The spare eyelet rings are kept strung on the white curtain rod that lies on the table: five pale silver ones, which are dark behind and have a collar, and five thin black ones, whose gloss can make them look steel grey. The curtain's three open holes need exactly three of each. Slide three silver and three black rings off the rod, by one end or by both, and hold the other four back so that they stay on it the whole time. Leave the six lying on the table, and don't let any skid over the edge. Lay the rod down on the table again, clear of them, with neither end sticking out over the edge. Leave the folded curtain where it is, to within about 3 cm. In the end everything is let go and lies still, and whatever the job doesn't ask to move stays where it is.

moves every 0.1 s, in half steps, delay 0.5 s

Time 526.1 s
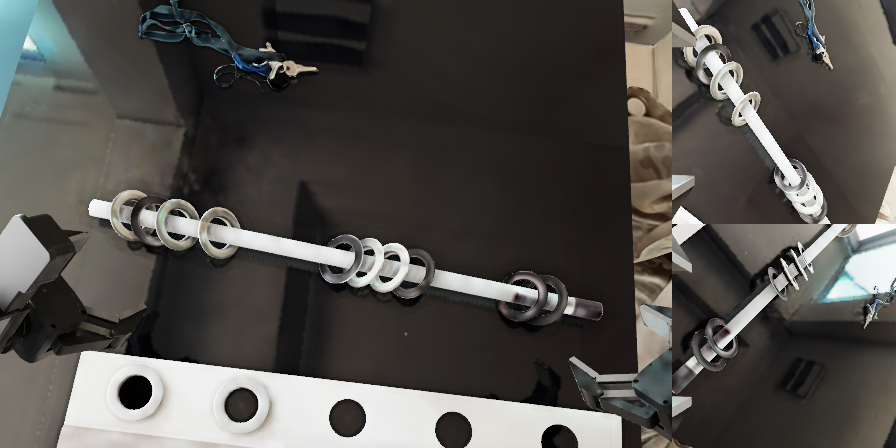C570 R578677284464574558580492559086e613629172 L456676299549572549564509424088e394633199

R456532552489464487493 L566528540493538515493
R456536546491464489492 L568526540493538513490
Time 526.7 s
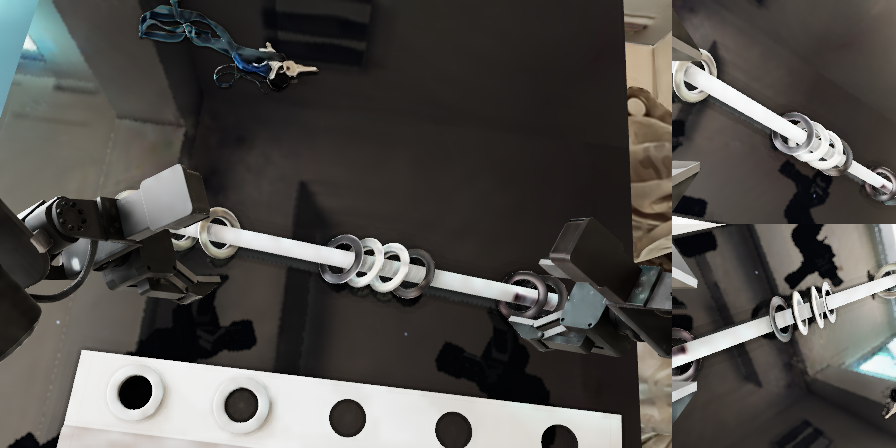C570 R564688298456585530549495587068e624628209 L476686309552583520526507404072e393633238

R488520505498490498500 L531540509495526510500
R498510502 L516530505497516506500
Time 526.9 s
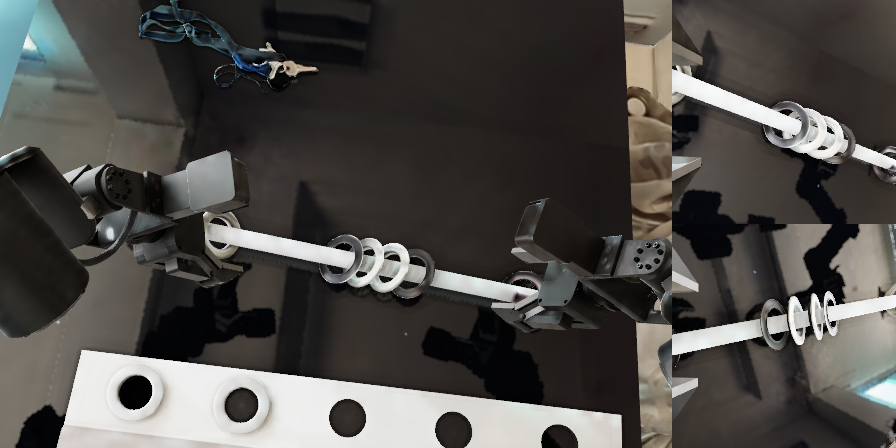C570 R559692302456588521536496593063e621630218 L483689313551586511511505401067e399633248

R498504500 L512520501498510504500
L504510502
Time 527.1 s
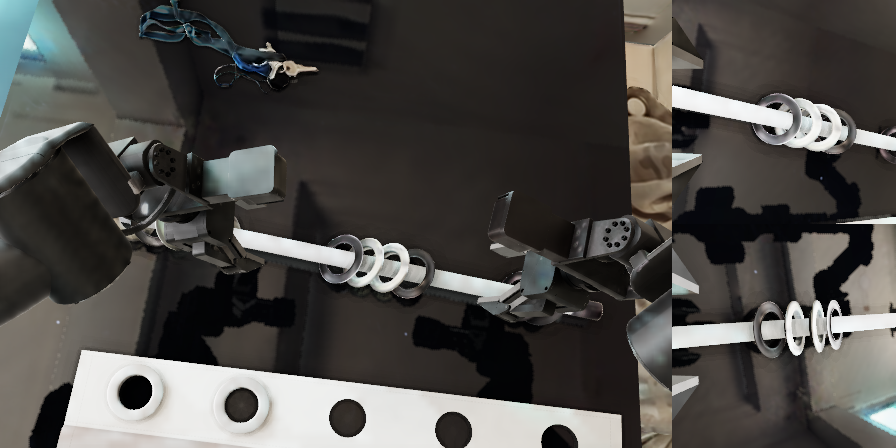C570 R556697304458590513527498596062e619631225 L489693315548588502497504400063e405634256

hold
hold
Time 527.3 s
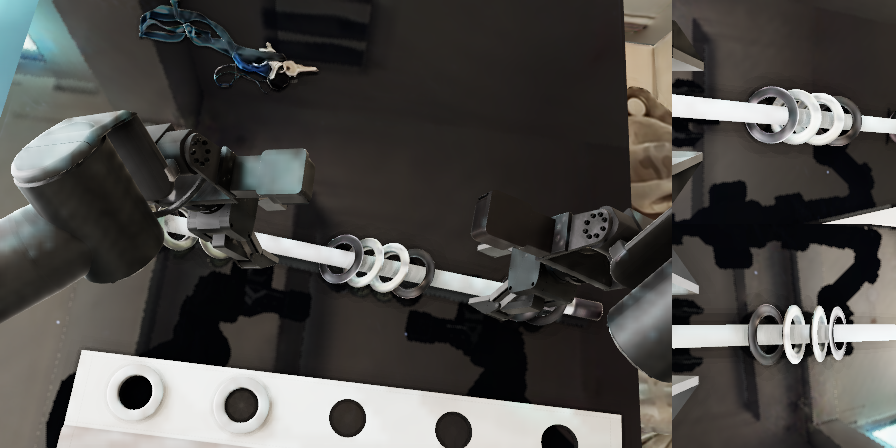C570 R555699305458590510522499598061e617632228 L493697316544590495486501401061e410634261

hold
hold
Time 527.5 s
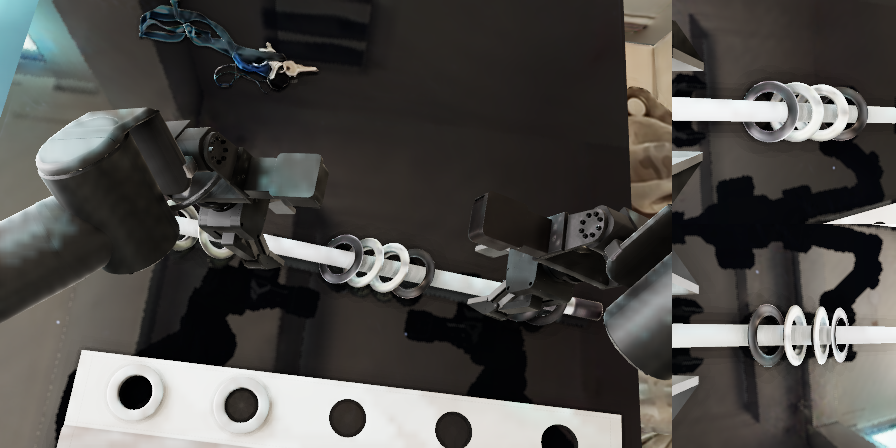C570 R554700305458590509521500598061e617632228 L494700317542590492481500402061e413635263

hold
hold
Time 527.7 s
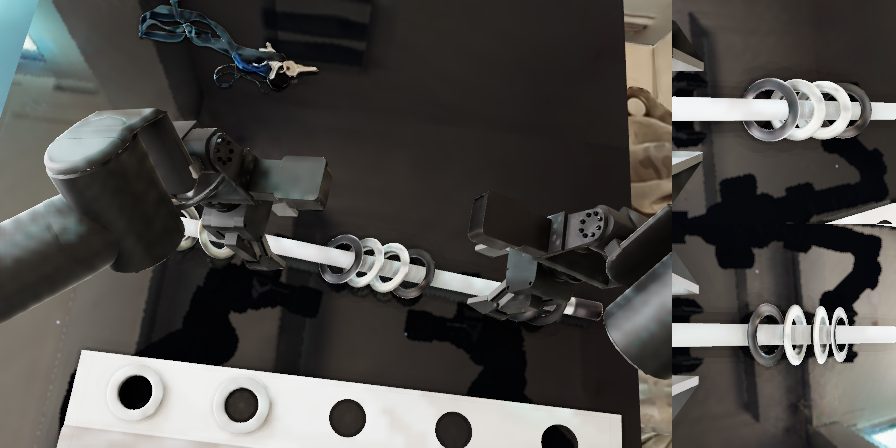C570 R554700305458590509521500598061e617632228 L495701317541591491480499402061e413635264

R492512501500500500495 L504512500500500500495
R484524503500500500495 L510526499500500500495
R478538504498500500487 L516540497500500500487
R476546502498500500490 L519548492500500500490
R482538502500500500488 L515540493500500500488
R488528501500500500493 L509530493498500500493
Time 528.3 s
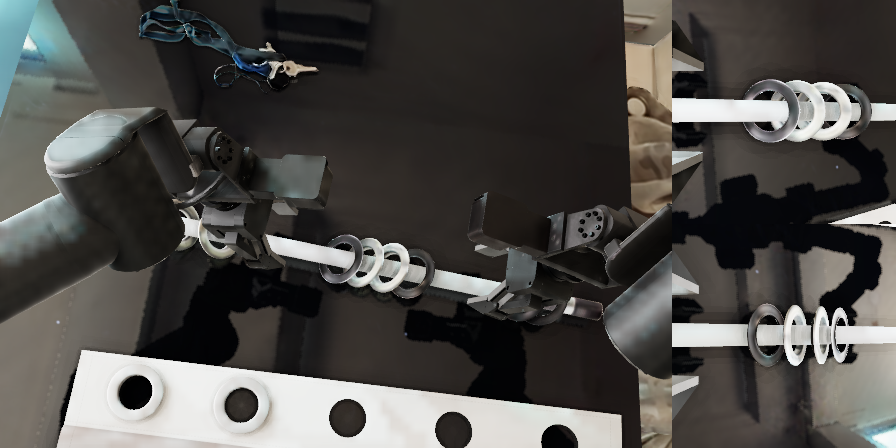C570 R554701305458590509520500598061e616632229 L495701317541591491480500402060e414635264

R494516501500500498460 L504516498498500500460
R496508498500500500460 L502510498500500500460
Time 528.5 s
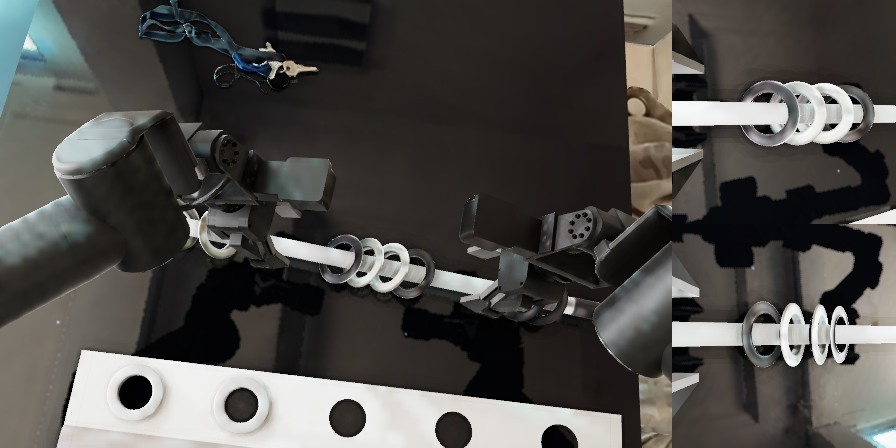C570 R552704306458590509520500598056e614634229 L496704317541591492480500402056e415636264

R500502500500500500469 L502504498500498500469
R500502498500500500478 L500504498500498500479
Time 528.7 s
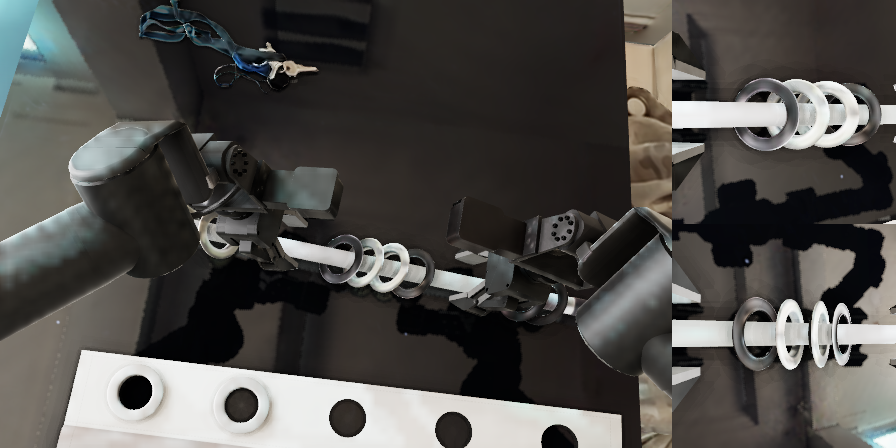C570 R550708306458590509520500598048e612636230 L498708317541591492480500402047e417638264

R500502498500500500478 L500504498500500500479
R500502498500500500478 L500504498500500500479
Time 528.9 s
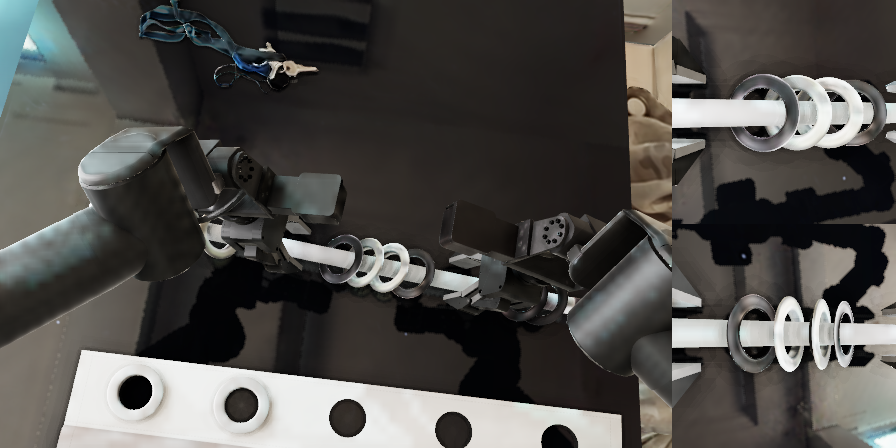C570 R549710306459591508520500598037e611637231 L499710316541591491479500402037e419638263

L500504498
L500504498
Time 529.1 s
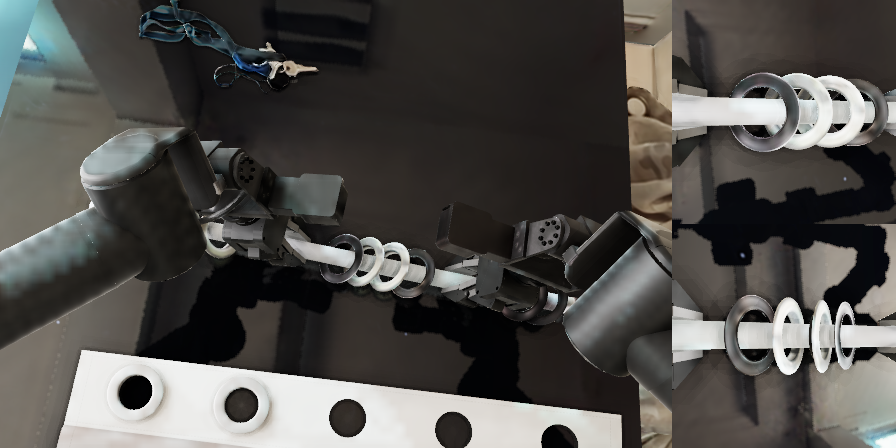C570 R549711306459591509520500598022e611637231 L499711316541591491479500402022e419639263

L500504498
L500504498
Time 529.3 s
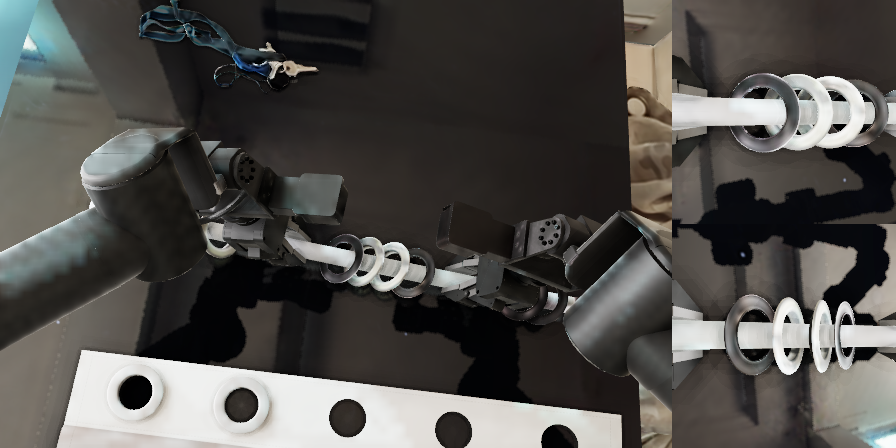C570 R549711306459591509520500598022e611637231 L499711317541591491480500402022e419639263

L500504498
L500502498
hold
L500504498
hold
R495494507500500504490 L494492503500498502490
R491490513501498506490 L491484509501498506490
R479476532501496512490 L478458524503496512490
R469462553504494518490 L469434541505494516490
R462454566506494520490 L464420551508492519490
R460454568506492522490 L462418551508492519490
R456458568506492520490 L460424552506492518490
